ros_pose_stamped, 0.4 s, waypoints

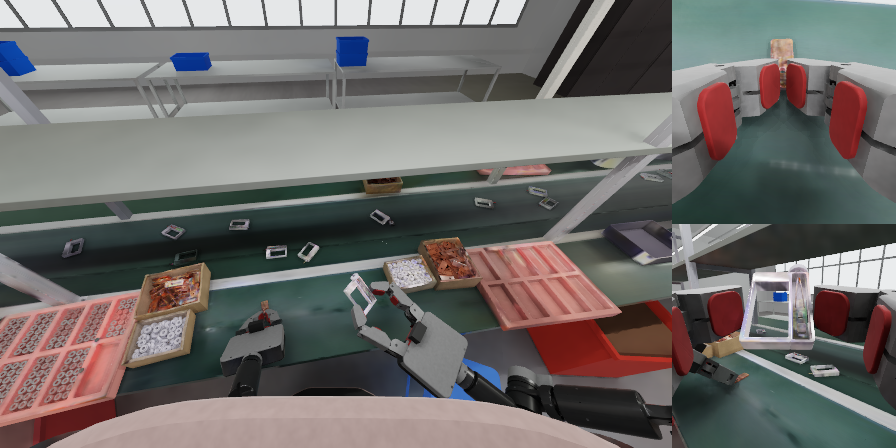R 347 -69 256, 60 79 16, 80 -60 -2, 33. L 389 244 15, 68 19 -70, 25 -97 -3, 16. Base. Camera 80 2 813, 69 -1 -73, 0 -100 1
right_pose: {position: {x: 0.3472, y: -0.0692, z: 0.2564}, orientation: {x: -0.585, y: -0.281, z: -0.678, w: 0.346}}
right_gripper: {position: 0.0327}
left_pose: {position: {x: 0.3888, y: 0.2444, z: 0.0153}, orientation: {x: -0.916, y: -0.112, z: -0.381, w: 0.060}}
left_gripper: {position: 0.0158}
base: {forward: 0.0000, left: 0.0000, turn_left: 0.000}

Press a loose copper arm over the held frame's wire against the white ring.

right_pose: {position: {x: 0.3472, y: -0.0693, z: 0.2564}, orientation: {x: -0.585, y: -0.281, z: -0.678, w: 0.345}}
right_gripper: {position: 0.0237}
left_pose: {position: {x: 0.4012, y: 0.2488, z: 0.0175}, orientation: {x: -0.914, y: -0.111, z: -0.384, w: 0.061}}
left_gripper: {position: 0.0159}
